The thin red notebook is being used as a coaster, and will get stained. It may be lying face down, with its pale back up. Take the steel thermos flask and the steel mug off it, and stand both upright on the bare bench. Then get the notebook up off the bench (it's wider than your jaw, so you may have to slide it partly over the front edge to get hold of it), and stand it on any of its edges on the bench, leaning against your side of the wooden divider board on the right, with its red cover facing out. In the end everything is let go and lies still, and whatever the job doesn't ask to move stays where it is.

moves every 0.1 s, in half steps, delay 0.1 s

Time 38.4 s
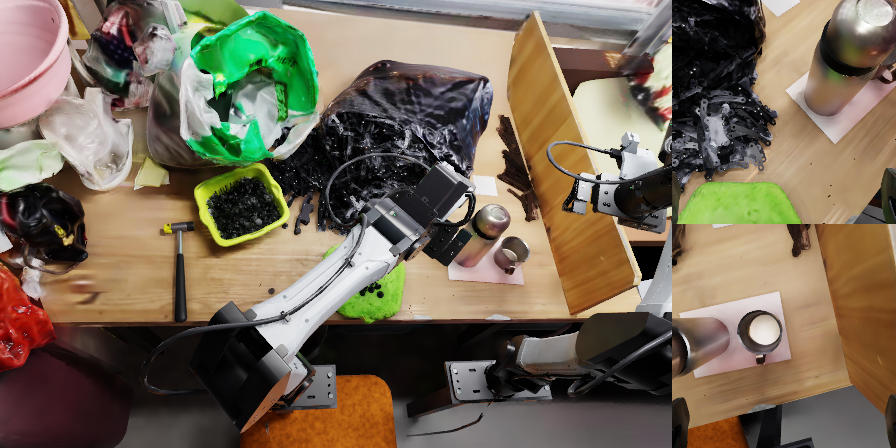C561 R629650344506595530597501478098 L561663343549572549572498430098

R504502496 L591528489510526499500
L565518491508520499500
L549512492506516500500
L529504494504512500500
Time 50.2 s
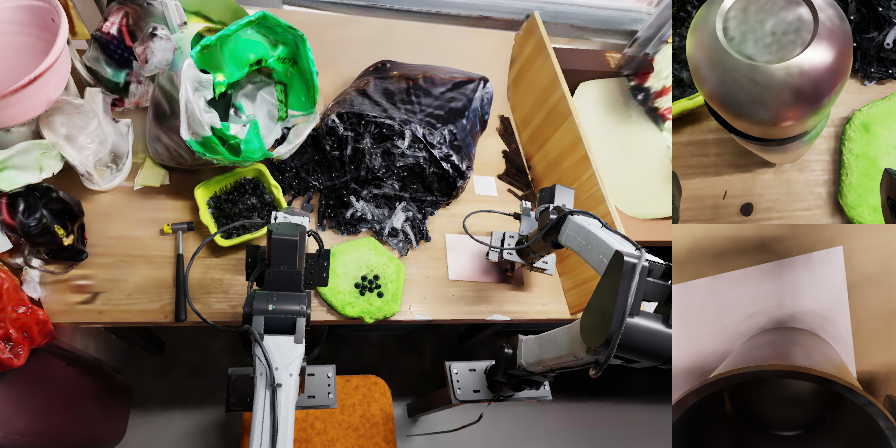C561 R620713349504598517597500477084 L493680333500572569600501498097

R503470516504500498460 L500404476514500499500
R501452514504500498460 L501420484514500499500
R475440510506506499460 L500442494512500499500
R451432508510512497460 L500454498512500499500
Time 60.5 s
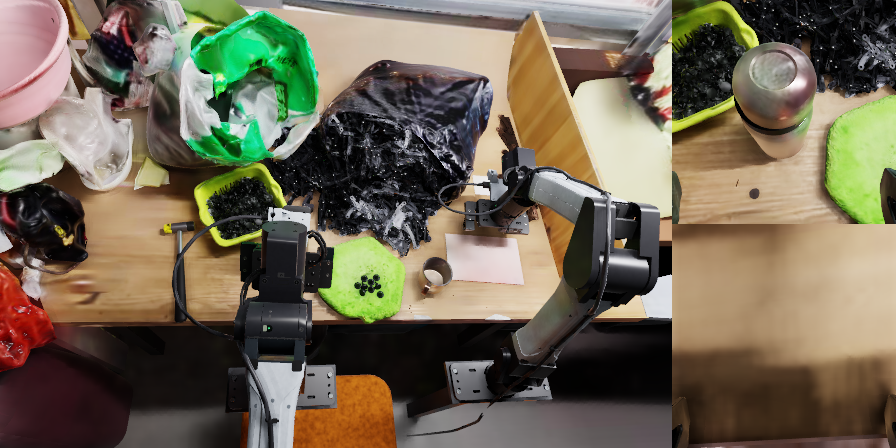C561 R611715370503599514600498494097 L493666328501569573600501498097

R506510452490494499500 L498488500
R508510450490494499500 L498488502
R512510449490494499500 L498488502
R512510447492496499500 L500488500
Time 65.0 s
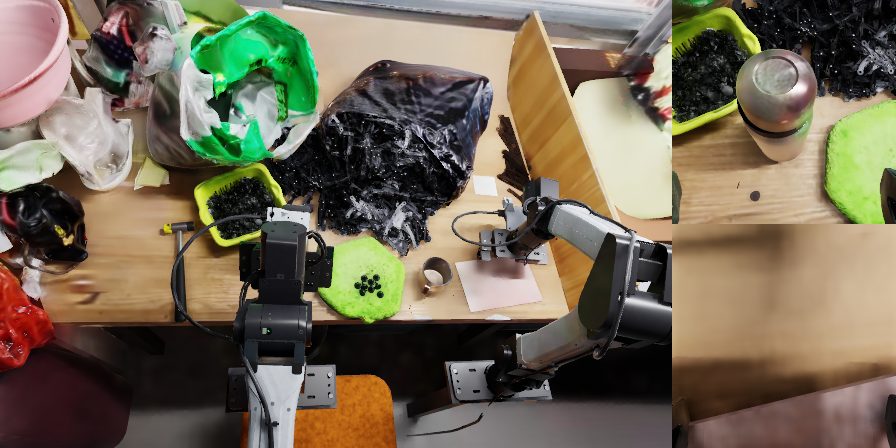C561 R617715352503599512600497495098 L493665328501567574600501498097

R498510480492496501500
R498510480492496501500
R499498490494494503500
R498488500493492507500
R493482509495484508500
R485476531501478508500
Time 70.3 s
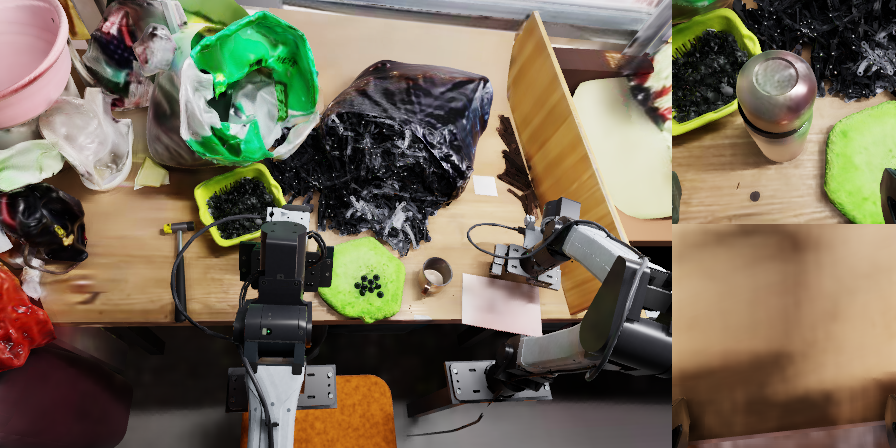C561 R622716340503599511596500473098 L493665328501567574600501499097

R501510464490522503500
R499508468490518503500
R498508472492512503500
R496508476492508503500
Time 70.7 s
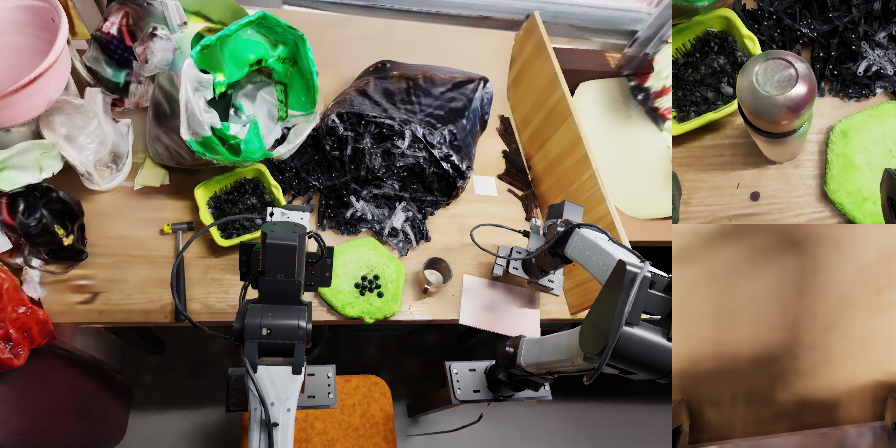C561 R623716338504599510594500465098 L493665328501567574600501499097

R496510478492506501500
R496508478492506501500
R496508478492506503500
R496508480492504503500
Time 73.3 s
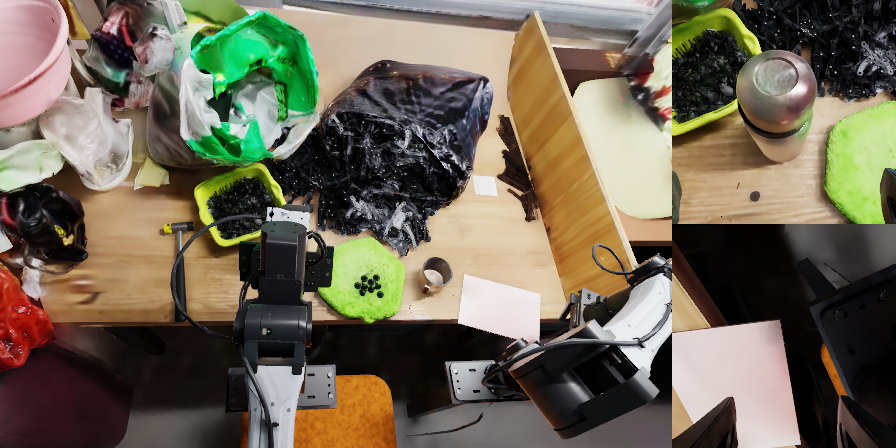C561 R628693300489599500458496409051 L493665328501567574600501499097

R528510504503582538500
R529508512503580538510
R529508518501578540510
R526508524497574542513
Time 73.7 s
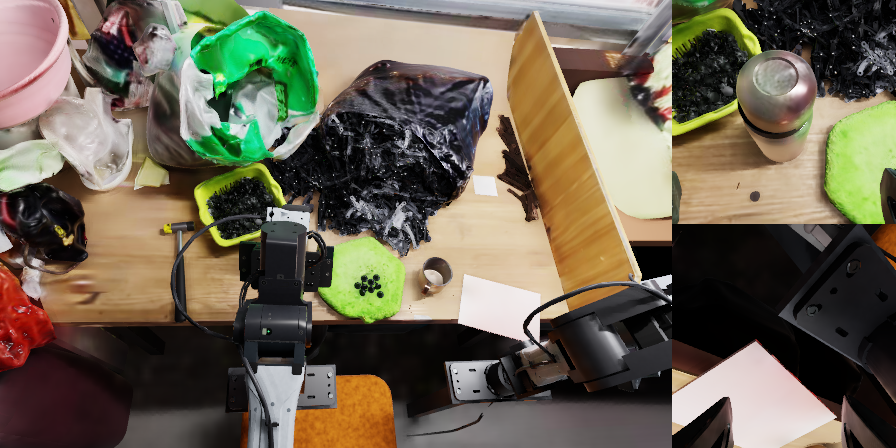C561 R630698297465594504428476435057 L493665328501567574600501499097

R524510528494574546508
R521512536488570551511
R519514542484568553508
R516518545477564556511
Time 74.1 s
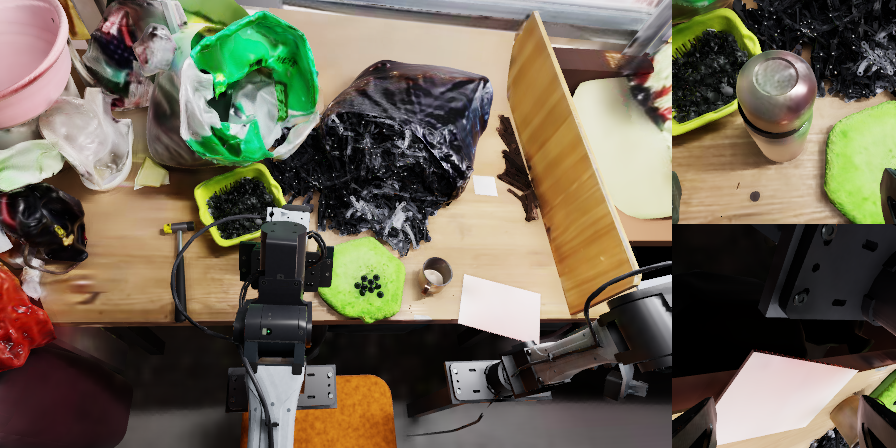C561 R631703299442581512421449465072 L493665328501567574600501499097

R516518545473564556508
R512520543471558554511
R510520543472552550508
R503518542476542542506
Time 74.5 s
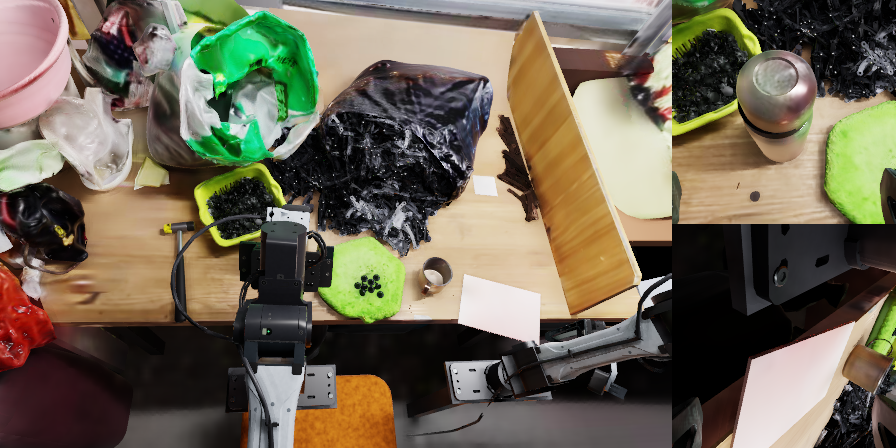C561 R631708303423561519437422494087 L493665328501567574600501499097

R497516542479536536500
R483510539486524527500
R473508538492516519500
R467506533499510514500
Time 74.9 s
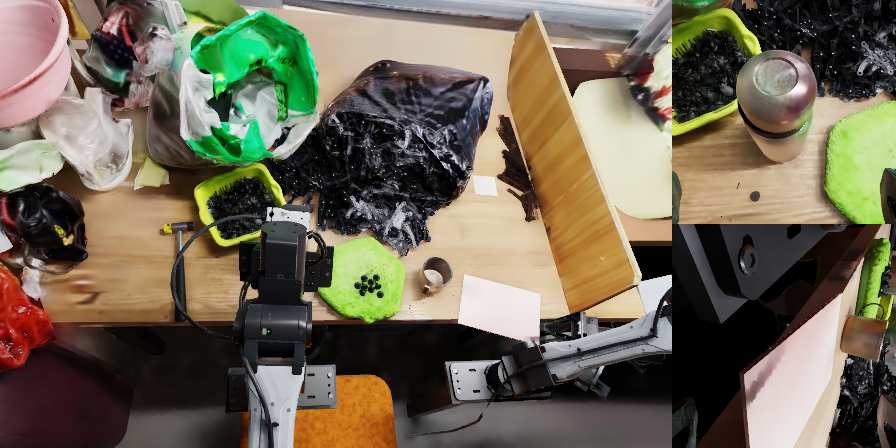C561 R628711306415548524453412510090 L493665328501567574600501499097

R467504529501508512500
R482502525501508508500
R494500522500508504500
R503500518500508502500
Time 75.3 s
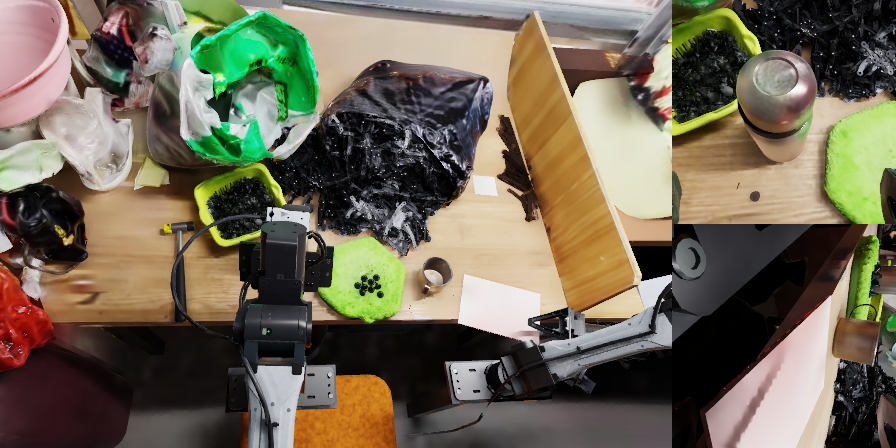C561 R623712308413544524458410510090 L493665328501567574600501499097

R503500518500506502500
R503500516500506502500
R503500516502506502500
R505500516502506502500
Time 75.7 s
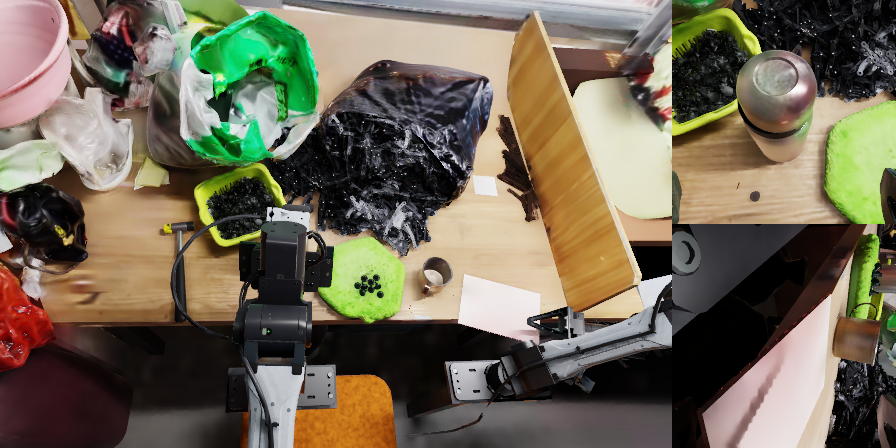C561 R622712309413544524458410511090 L493665328501567574600501499097

R505500516500506502500
R505500516502506502500
R505500514502506502500
R505500514500506502500
R505500514500506502500
R505500514502506502500
R505500514502506502500
R505500514502506502500
R505500514500506502500
R505500514500506502500
R505500514
R505500512
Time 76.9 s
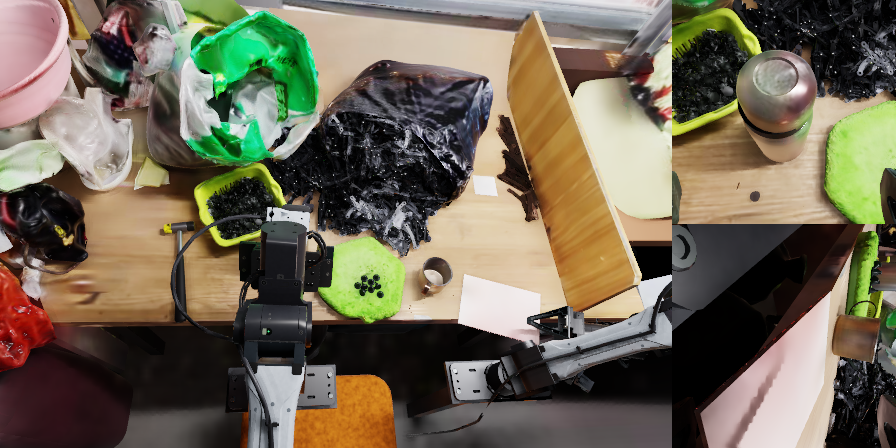C561 R622712309413543525458410511090 L493665328501567574600501499097

R505500512
R505500510
R505500510
R505500510
R505500510
R505500510
R505500510
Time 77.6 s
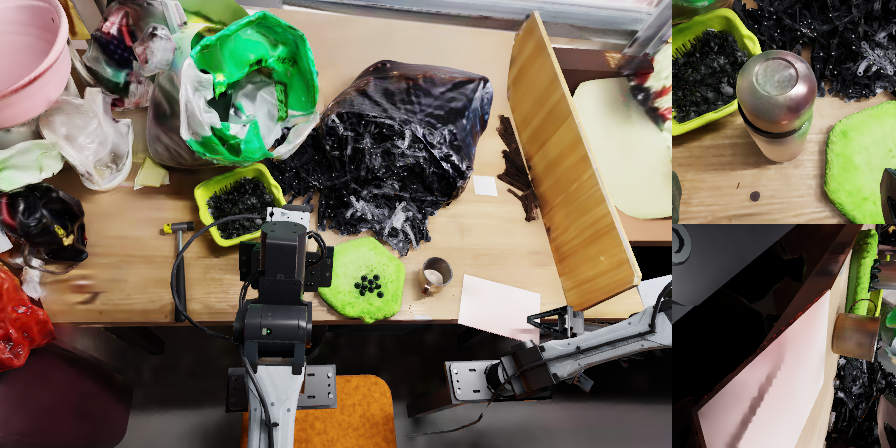C561 R622712309413543525459410511090 L493665328501567574600501499097

R505500508
R506502504
R506502502
R506502502
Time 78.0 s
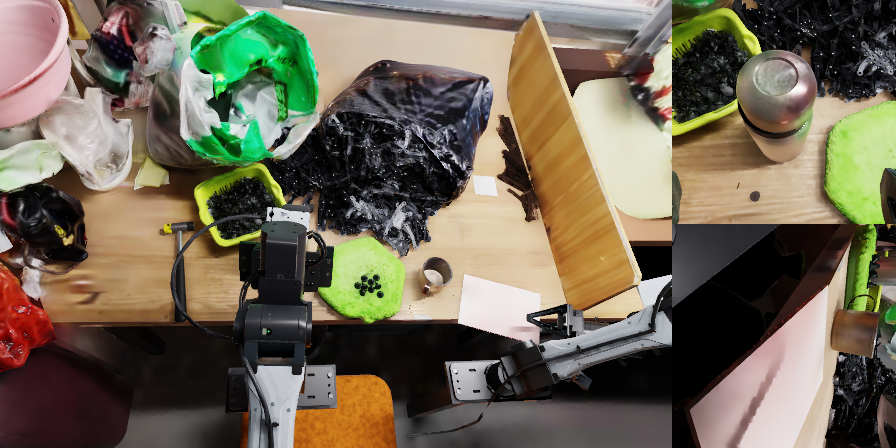C561 R622712310413542526460409512090 L493665328501567574600501499097

R506500502
R500500504502500498483
R496502504502500498483
R496496504502500498474
R494488501500500498482
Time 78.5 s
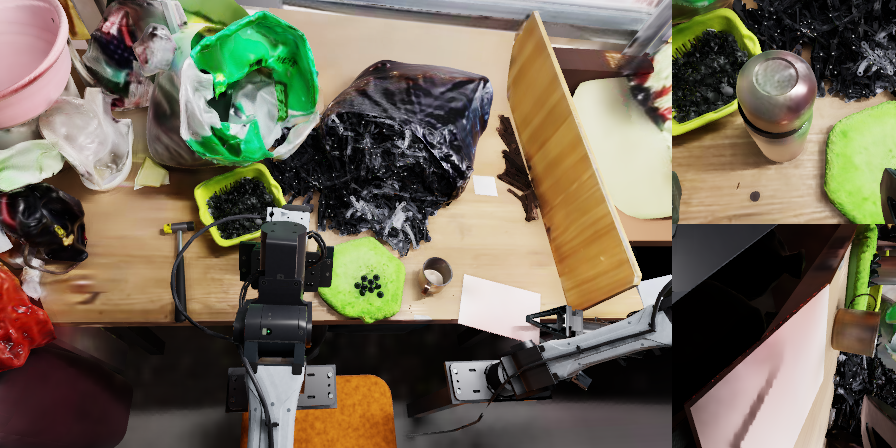C561 R622712311413542526459409512070 L493665328501567574600501499097

R496476500500500500474
R498466500500500498482
R502460500500500496475
R504460500502502494483
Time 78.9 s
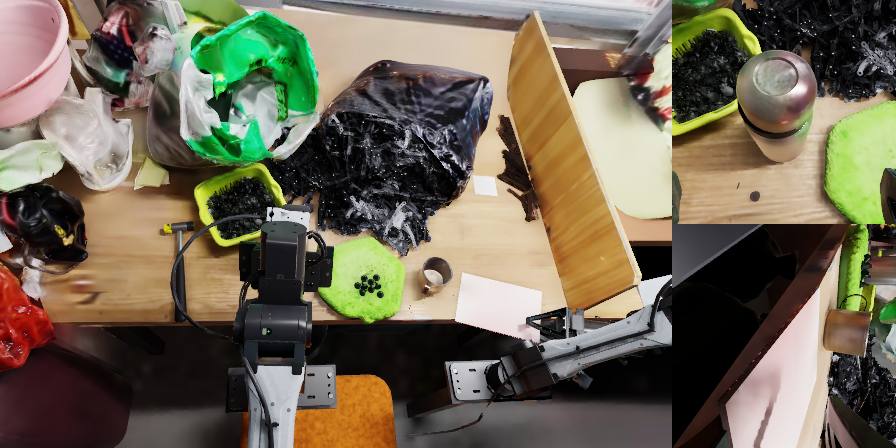C561 R621709311412541526461409512036 L493665328501567574600501499097

R504462502502502494477
R504462502503500492484
R504464502503500492485
R502468504503500492493
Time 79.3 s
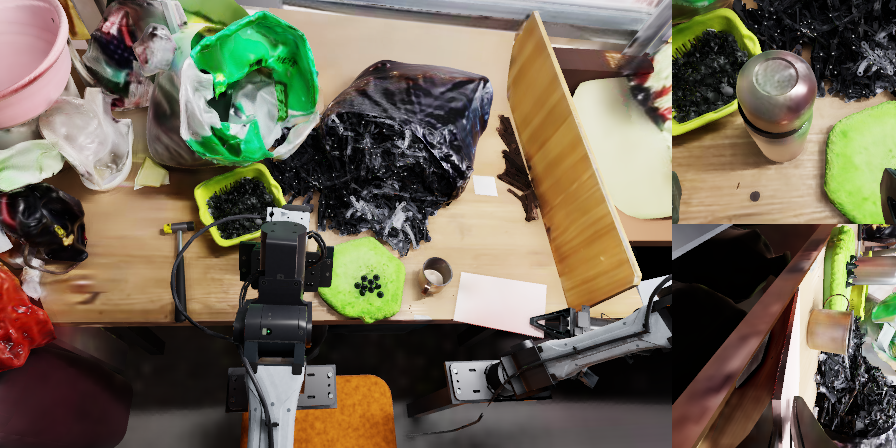C561 R621704310412539526463408512005 L493665328501567574600501499097

R504476504503500490500
R504480502503500490500
R504480502503500492500
R504482502501500492499
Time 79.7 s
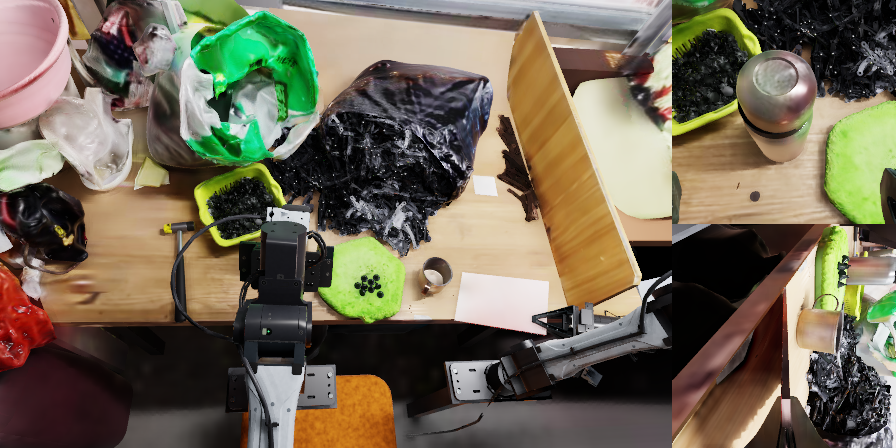C561 R620701311412540526462408512002 L493665328501567574600501499097

R504486502501500492499
R504488502503500492499
R504488502502500494499
R504488502
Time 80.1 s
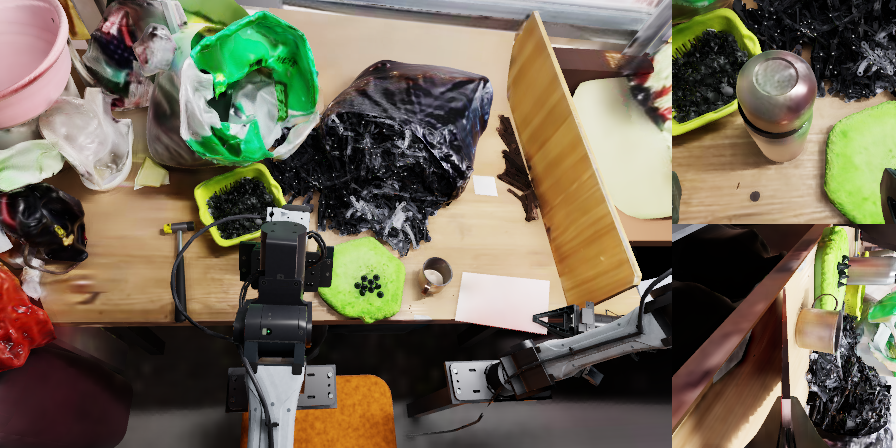C561 R620700311412541526461409512003 L493665328501567574600501499097

R504488502
R504490502502500494499
R504490502502500494499
R504492502
R504492502
R504492502
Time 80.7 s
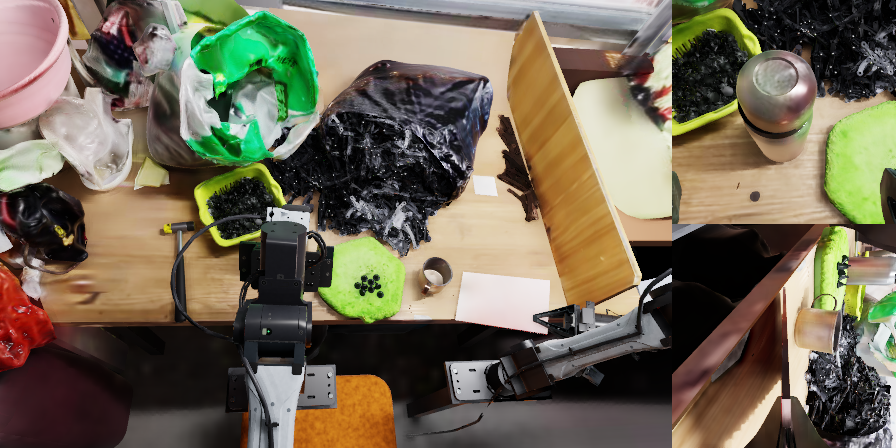C561 R620700311413541526461409512003 L493664328501567574600501499097

R504494502
R504496502
R504496502
R504498502
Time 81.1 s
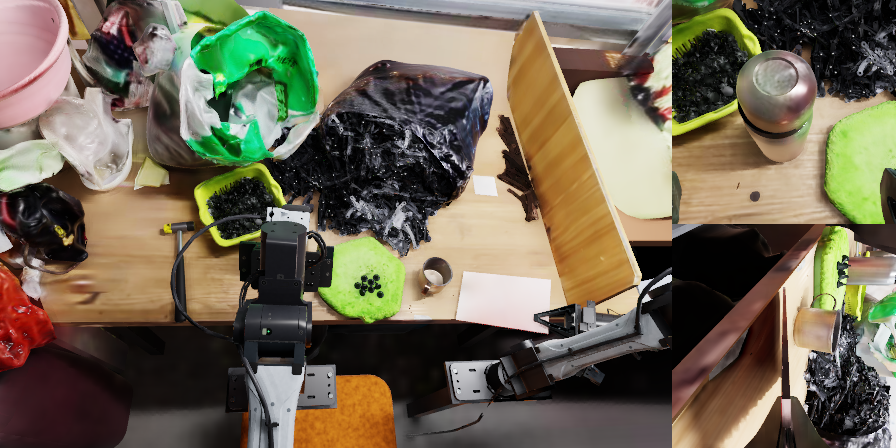C561 R620699311413542526460409512003 L493664328501567574600501499097

hold
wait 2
R508494505502508494499
R515488511503516486499
R528472522508530475499
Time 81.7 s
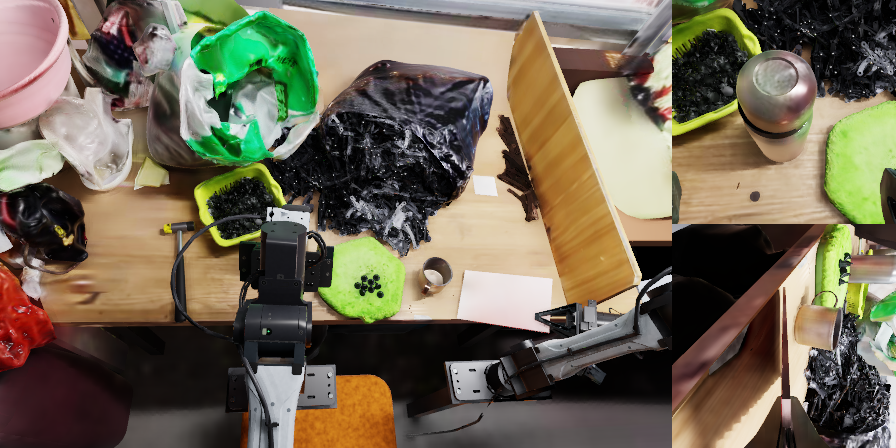C561 R621698311414544527457410511003 L493664328501567574600501499097

R542460530513542465499
R551442534520550455498
R557428539524554448499
R551412540529546442498
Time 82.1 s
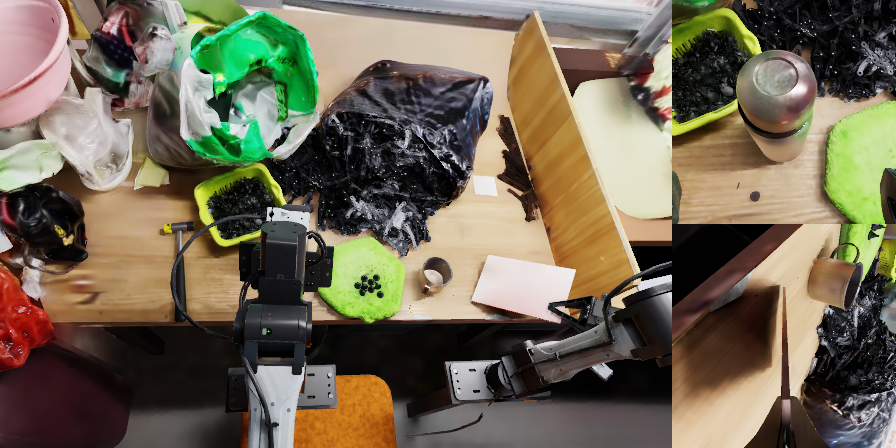C561 R626690315433559546440421514003 L493664328501567574600501499097

R543402538533540439499
R523402534533520435499
R509406531532504430499
R494422526524480432499
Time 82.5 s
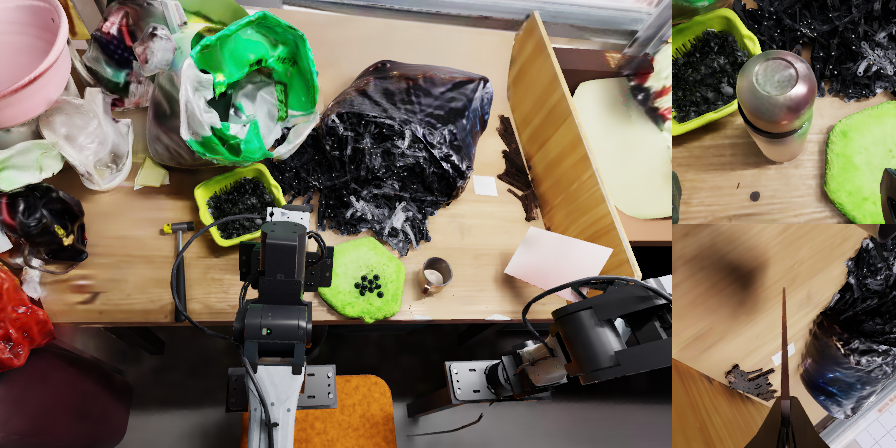C561 R630675320467569565416447513003 L493664328501567574600501499097

R482436521514464433499
R481458514503448436499
R481476506493440435499
R490494499485432437498
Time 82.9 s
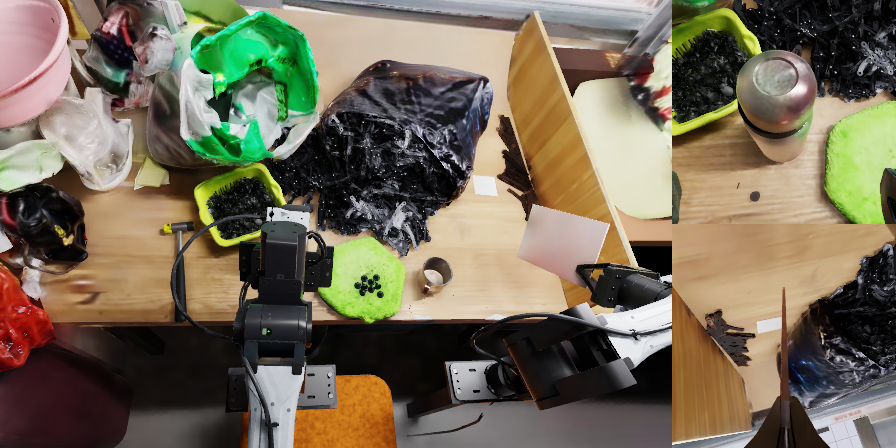C561 R625663324479573566402480492003 L493664328501567574600501499097

R497504494479430438498
R509510493477426438499
R515514493473424440499
R522514496473422442499
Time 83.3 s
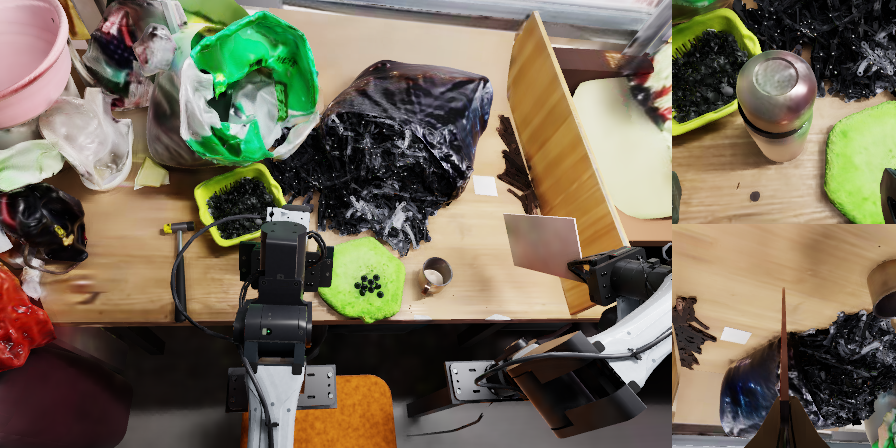C561 R620662324480583552410506456003 L493664328501567574600501499097

R526516498473420444499
R532514501473420444499
R534510505475418444499
R535504509477416444499
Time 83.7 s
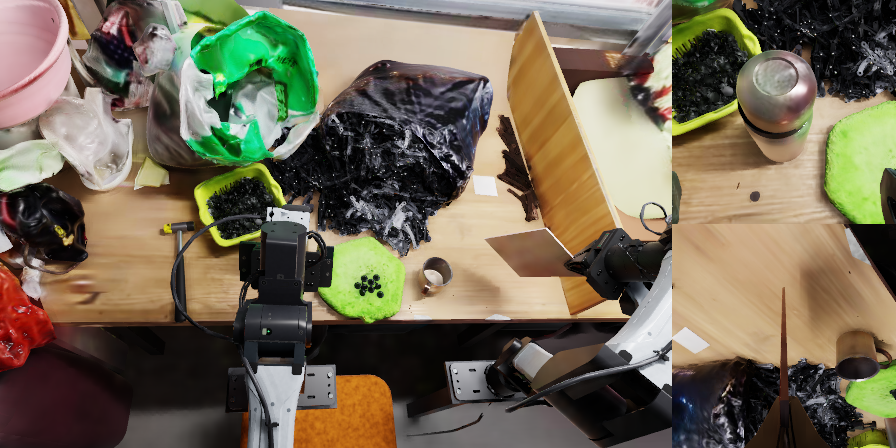C561 R620663325484593534440518422003 L493664328501567574600501499097

R537502513479414444499
R537500519478414448499
R538498523478412448499
R538496531480410450499
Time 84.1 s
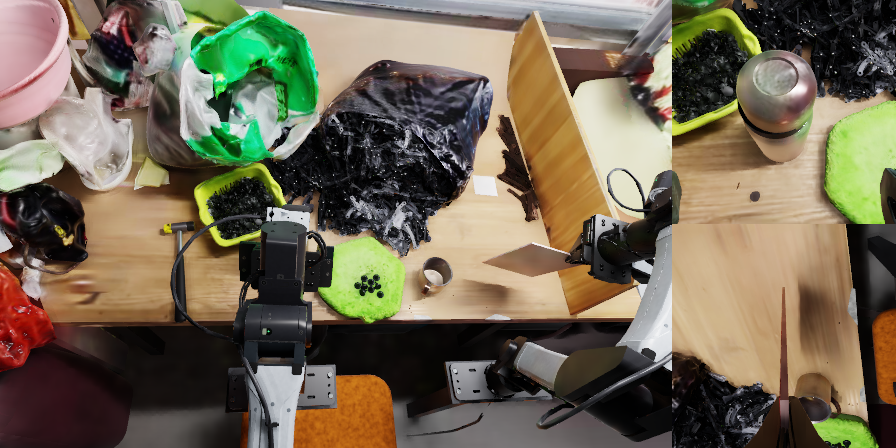C561 R621663328495598521484520403003 L493664328501567574600501499097

R537496533480408452499
R537496539480406456499
R538496545481404460499
R538500549481402466499
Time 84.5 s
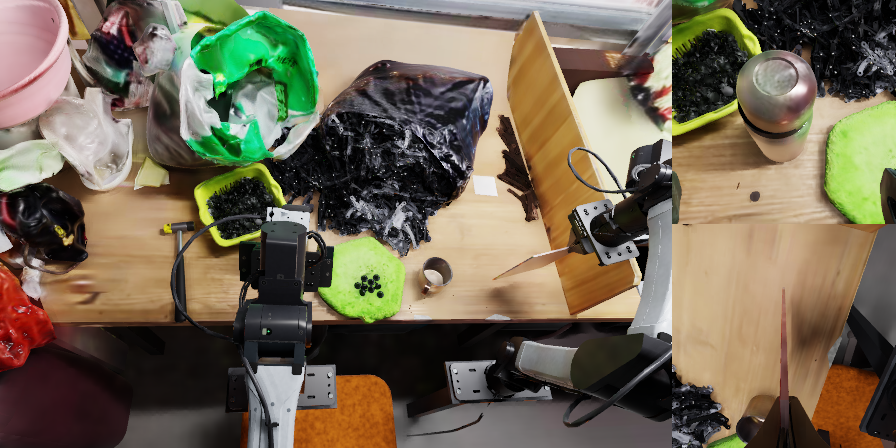C561 R623662333505599514532512406003 L493664328501567574600501499097

R540504553480400470499
R543510558484398481499
R549516560485396487499
R551522558489398493499
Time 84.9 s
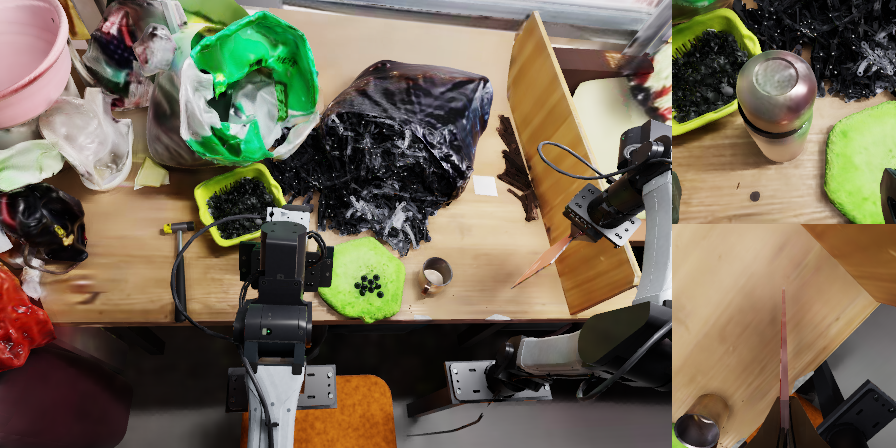C561 R626662340509599509573500432003 L493664328501567574600501499097

R552526556490400499499
R546528550494410503499
R542528546497420508499
R539530537497434510499
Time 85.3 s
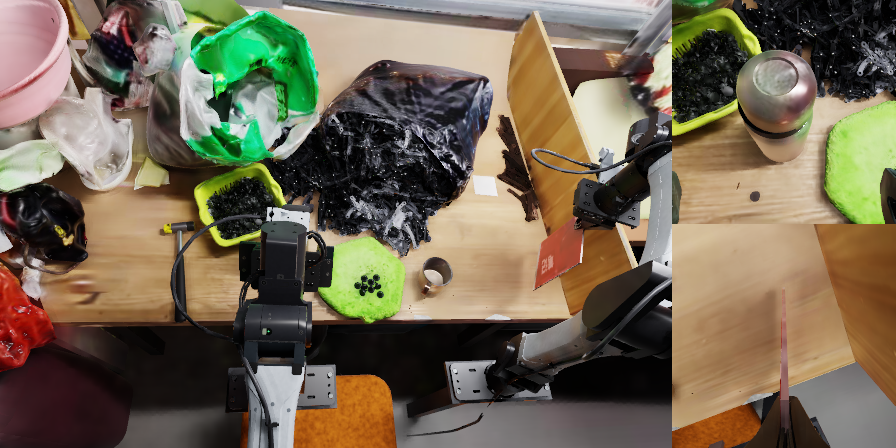C561 R633666347504600506595498470003 L493664328501567574600501499097

R539530535499442510498
R538540527495456516499
R540548521492468519499
R533548515492478519499
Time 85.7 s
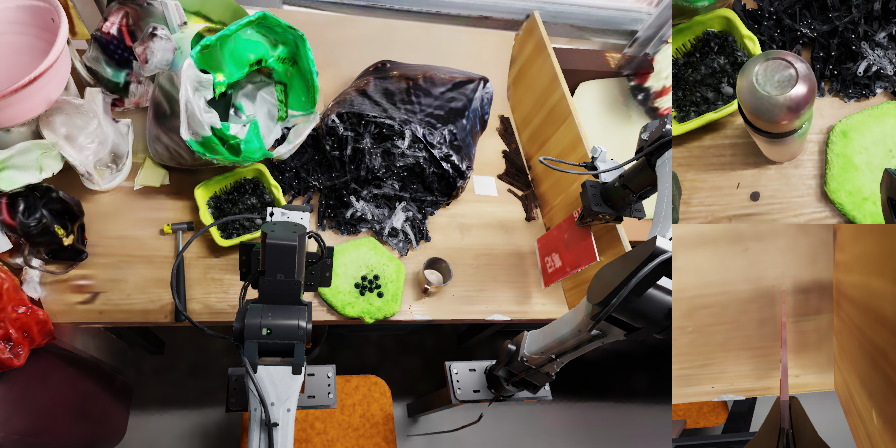C561 R638670351496600504600505494003 L493664328501567574600501499097

R525544510495486516499
R515536507497490510498
R513532507500494506498
R512530505498496506499
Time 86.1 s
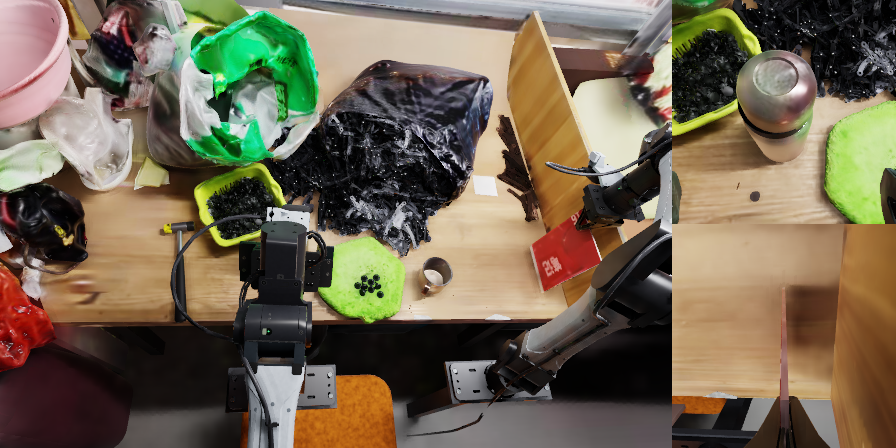C561 R641675351489599501599511499003 L493664328501567574600501499097

R510530503498496506499
R510530501496496504499
R510528501496498504499
R510528501496498504498
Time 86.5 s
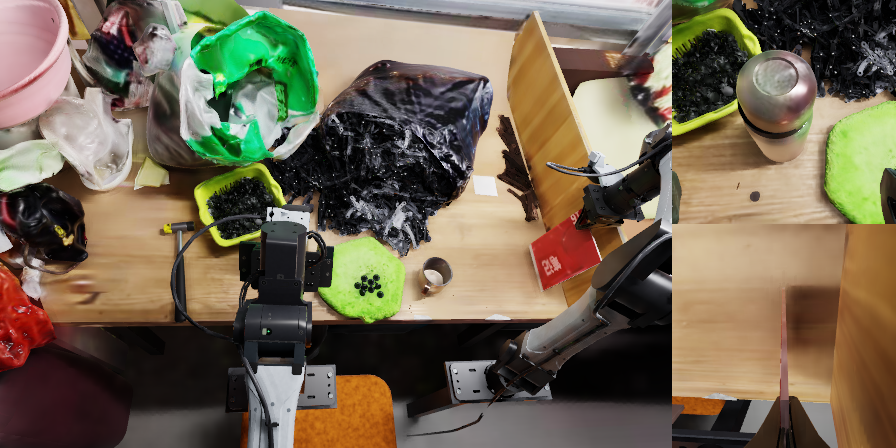C561 R641675352488599502599512501003 L493664328501567574600501499097

R510528501496498504499
R510528501496498504498
R510528501496498504498
R510528501496498504498
R508524499496498504499
R504514500
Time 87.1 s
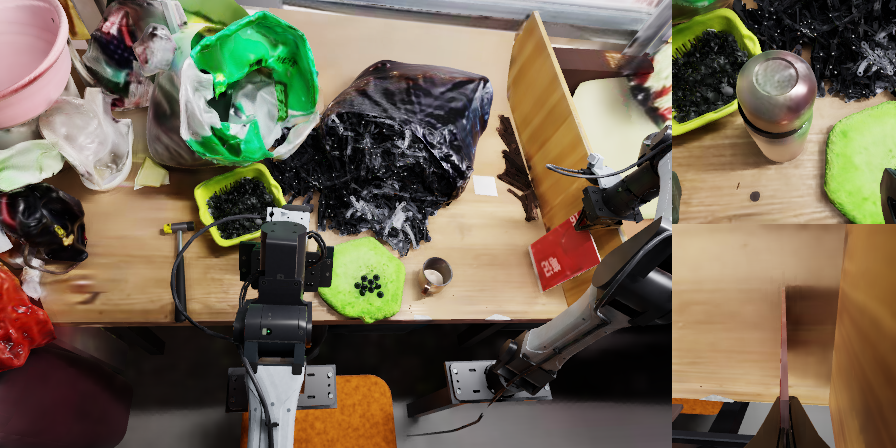C561 R642677352487599501599513501003 L493664328501567574600501499097

R502506500
hold
hold
R500506500
R500510500
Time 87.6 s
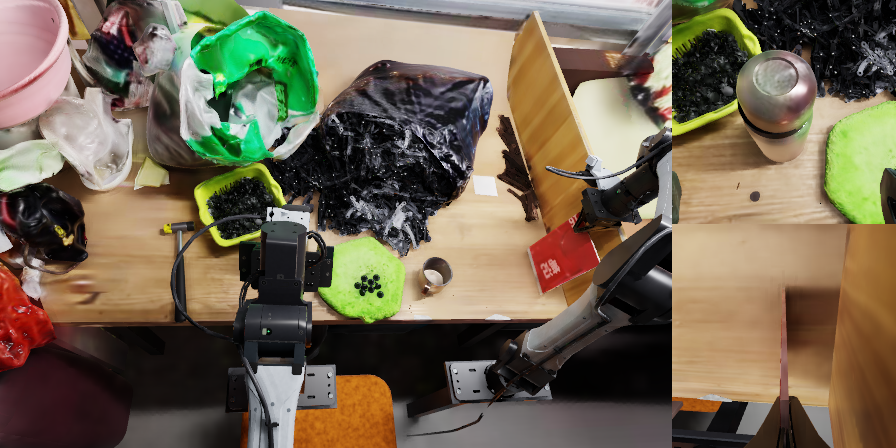C561 R642678352487599500599513502003 L493664328501567574600501499097

R500508500
R500508500
R500508500498500502514
R498508500496500502507
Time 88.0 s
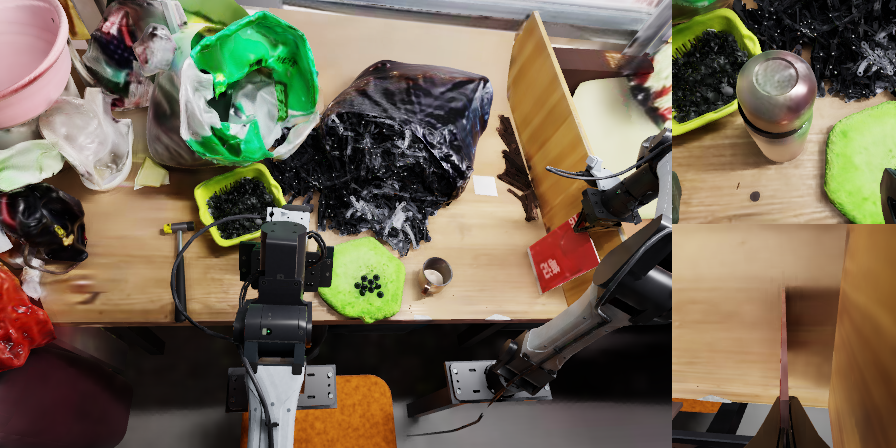C561 R642678352487599500599513502004 L493664328501567574600501499097

R500508500496500502508
R500506500
hold
hold
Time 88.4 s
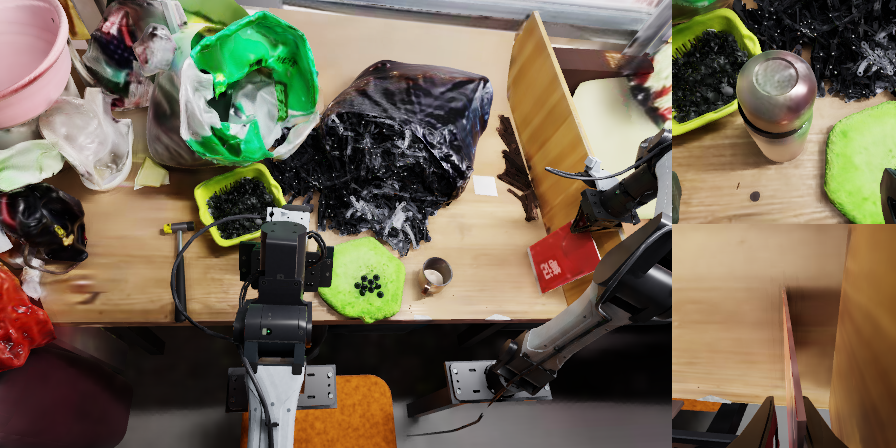C561 R642679352486599499599514501013 L493664328501567574600501499097

hold
hold
R504488500503500492500
R510476501507500485500
R514458499514502477500
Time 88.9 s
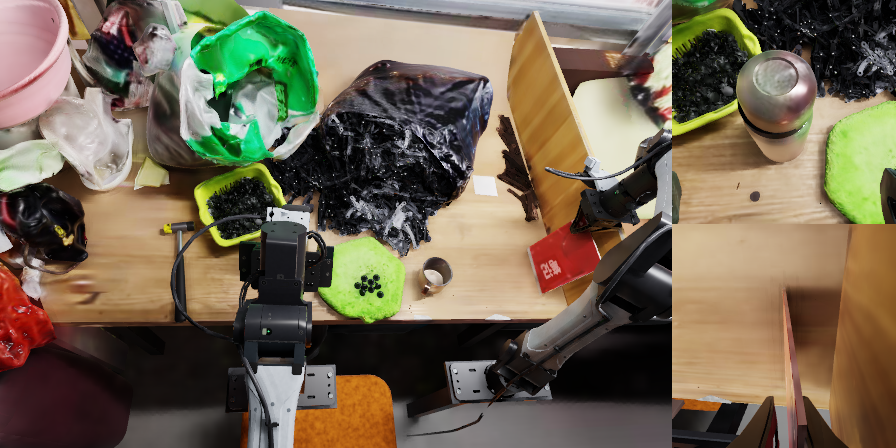C561 R642680352486599499599514501013 L493664328501567574600501499097

R518440499520504472500
R510412497528504474506
R504398498534504477506
R498390504538504483511
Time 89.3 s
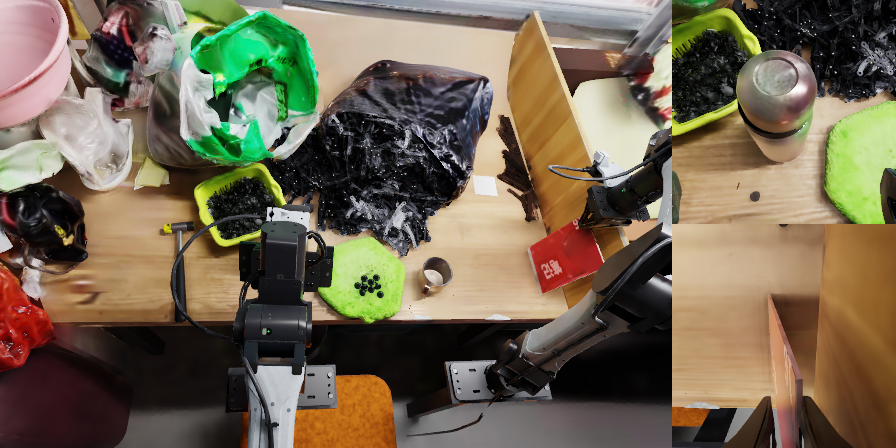C561 R644673352495600507600505502017 L493664328501567574600501499097

R493380509541504485509
R489394509537504491508
R488414505529504494500
R490442501520504498500
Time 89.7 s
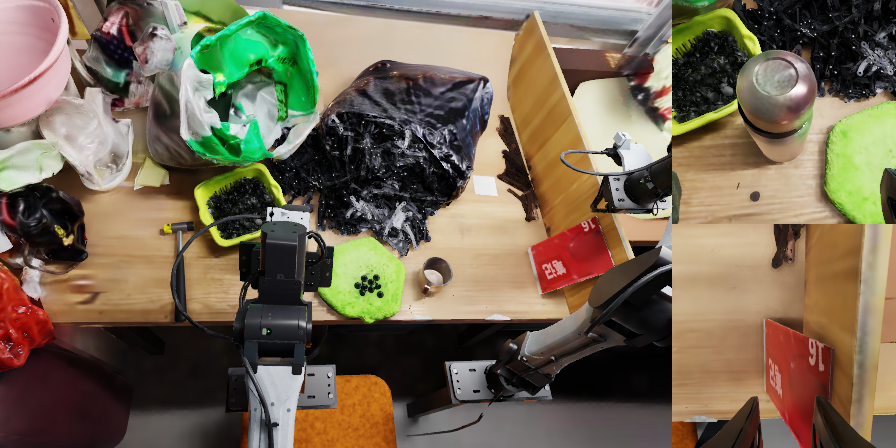C561 R643660354501597523600498503028 L493664328501567574600501499097

R494460500514504497500
R496466496512506497500
R498466496510506497500
R498466496510506497500
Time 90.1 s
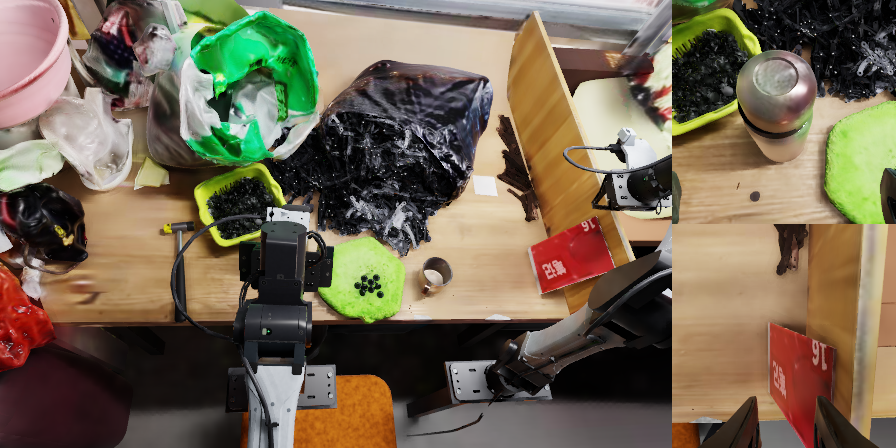C561 R643658355501597526600499503029 L493664328501567574600501499097

R498466496510506497500
R498468496510506497500
R498468496510504497500
R498468496510504497500
R496468496510504497500
R496468496510504497500
R498468496510504495500
R498468496510504495500
R498468496510504495500
R498468496510504495500
R496468496510504495500
R498472496508504497500
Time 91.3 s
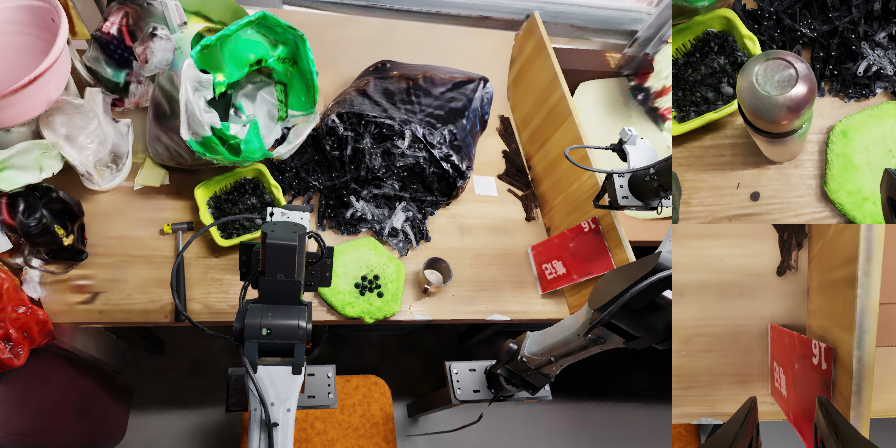C561 R643657354501596527600498502029 L493664328501567574600501499097

R500480498506504499500
R500488500
R498492498
R498492498
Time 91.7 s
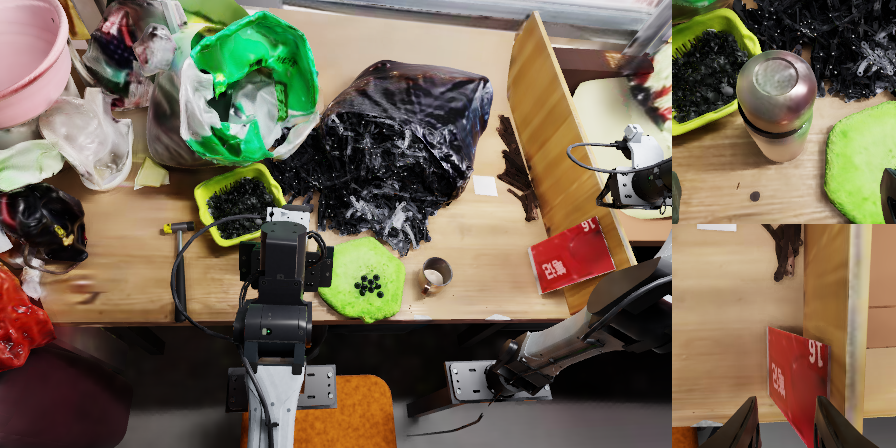C561 R643655354502596529600497501029 L493664328501567574600501499097

R498492498
R498492498
R498492498
R498492498
R498492498
R500492500
R500494500
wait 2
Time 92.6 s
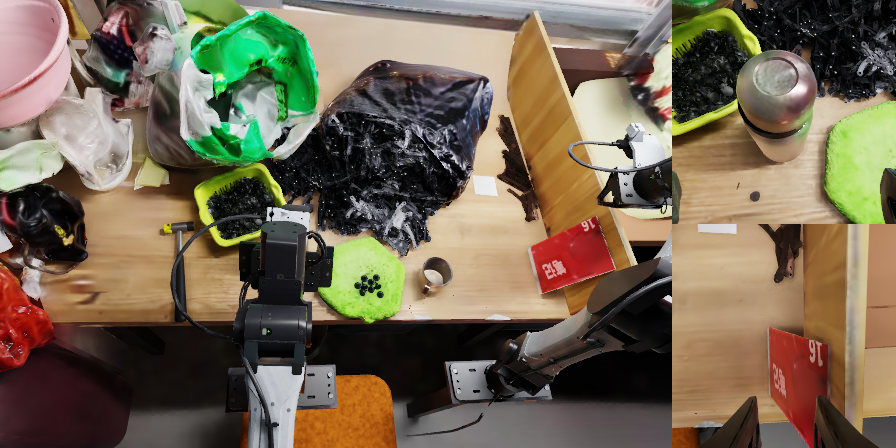C561 R643654354502595530600497500029 L493664328501567574600501499097

hold
hold
hold
hold
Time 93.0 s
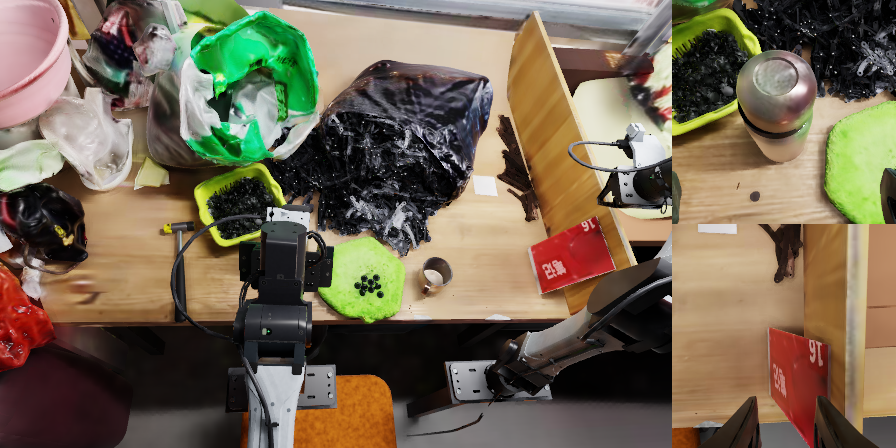C561 R643654354502595530600497500029 L493664328501567574600501499097

hold
hold
hold
hold
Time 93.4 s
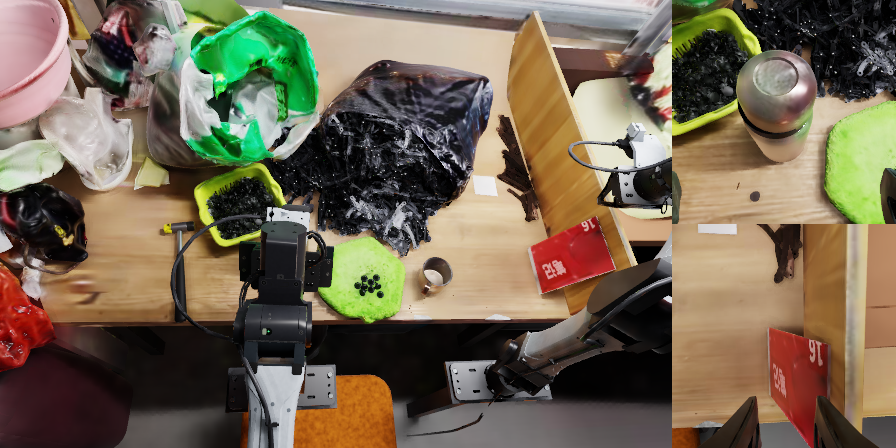C561 R643654354502595530600497500029 L493664328501567574600501499097

done
